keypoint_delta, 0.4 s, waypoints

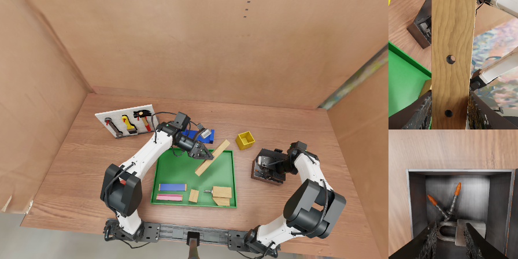R 379 835 217, -24 97 7, 27 0 96, 28. L 71 663 238, 87 36 -33, 10 -79 -60, 39. Camera 881, 1 87 48, 100 -1 0

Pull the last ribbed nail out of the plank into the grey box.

R504442499501502501503499510 L533521490469594533469527490
